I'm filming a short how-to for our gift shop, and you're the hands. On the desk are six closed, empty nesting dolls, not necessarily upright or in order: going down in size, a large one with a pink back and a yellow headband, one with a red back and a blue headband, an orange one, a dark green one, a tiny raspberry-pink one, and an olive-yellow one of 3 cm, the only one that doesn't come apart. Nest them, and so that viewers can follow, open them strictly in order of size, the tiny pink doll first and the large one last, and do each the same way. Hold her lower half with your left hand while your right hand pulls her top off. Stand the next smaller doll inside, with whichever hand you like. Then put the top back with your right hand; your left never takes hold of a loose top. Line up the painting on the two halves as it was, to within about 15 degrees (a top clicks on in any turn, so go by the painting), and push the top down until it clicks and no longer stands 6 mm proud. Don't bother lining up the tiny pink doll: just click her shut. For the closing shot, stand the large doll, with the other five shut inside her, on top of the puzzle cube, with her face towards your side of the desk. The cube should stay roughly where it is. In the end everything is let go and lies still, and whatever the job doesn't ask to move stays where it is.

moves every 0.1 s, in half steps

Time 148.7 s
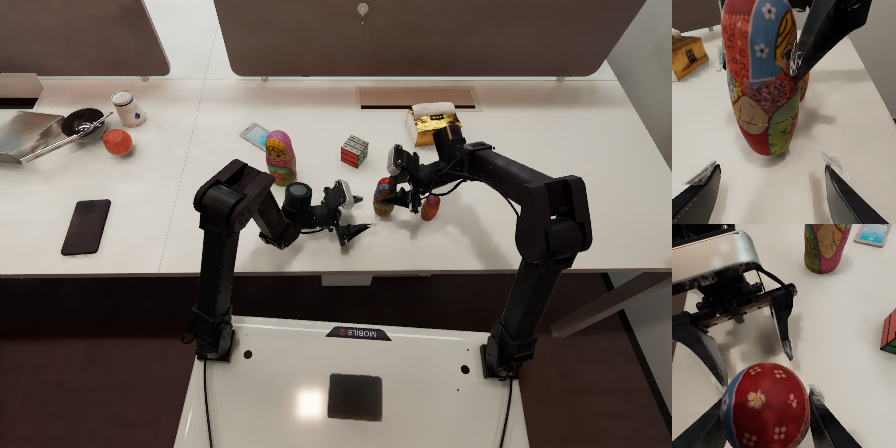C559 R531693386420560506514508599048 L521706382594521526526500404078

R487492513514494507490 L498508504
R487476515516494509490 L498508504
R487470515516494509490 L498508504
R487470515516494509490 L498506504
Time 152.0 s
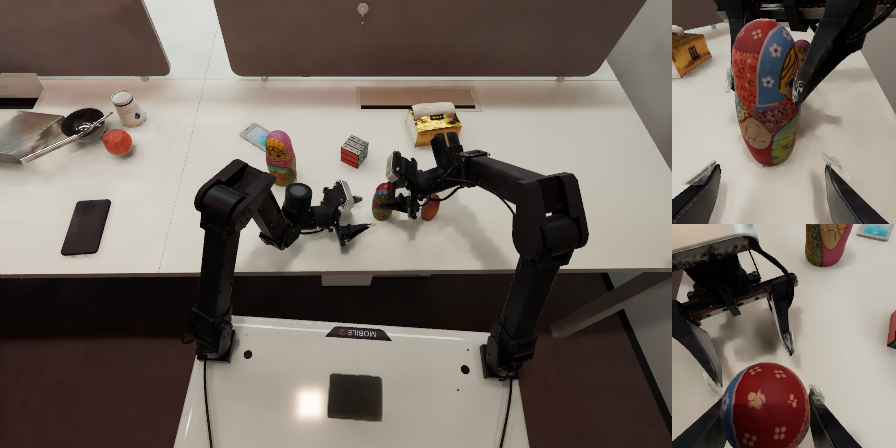C559 R530697387420559507513506599048 L521707382594522527528500404078

R488476511512496505490
R488476511512494505490
R488478511512496505490
R488478511512496507490
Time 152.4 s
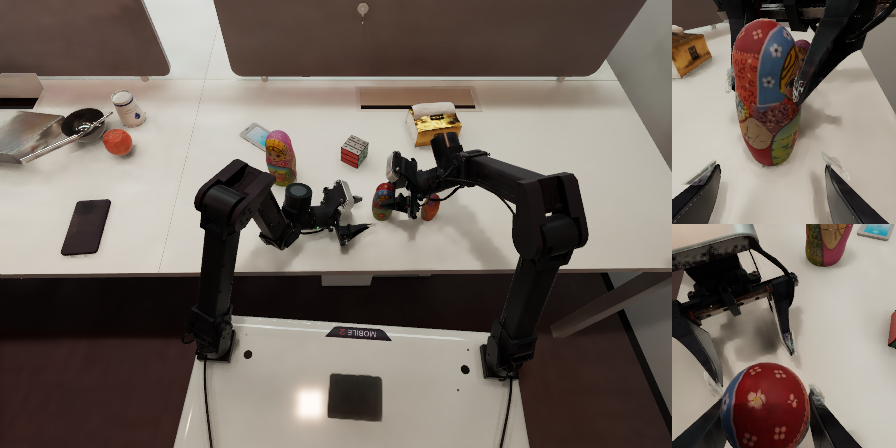C559 R530697387419559507513507599048 L521707382594522527528500404078

R489476513514496507490
R488476511512496505490
R488478511512496505490
R490478510512496505490
R490476510512496505490 L510504504
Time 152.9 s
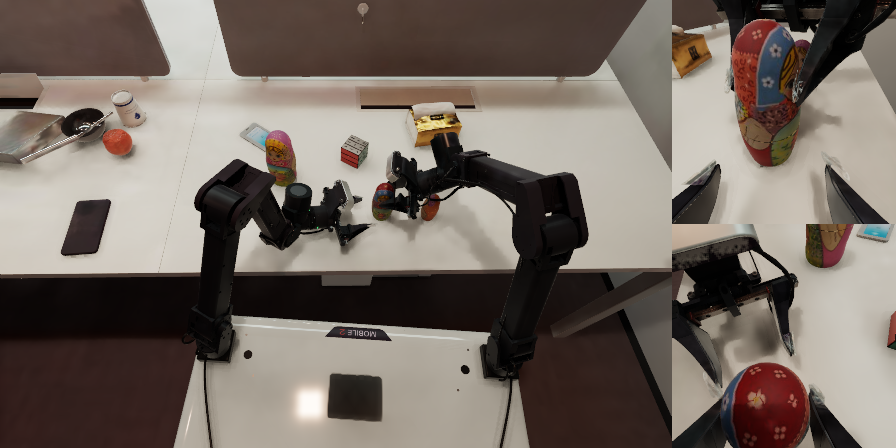C559 R530697387419559507513506599048 L521707382594522527528500404078

R488476511512496505490 L520508509
R488478511512496505490 L539510514
R490478510512496505490 L551512520
R490478510512496505490 L553512517
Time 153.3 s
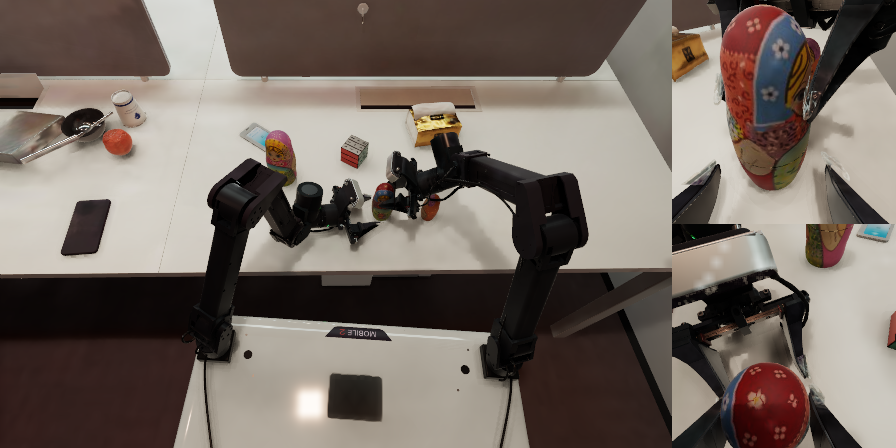C559 R530697387419559507513506599048 L528710385594521527528500404078

R490476510512496505490 L549512516
R488476511512496505490 L535508510
R488478511512496505490 L524506507
R490478510512496505490 L512504503
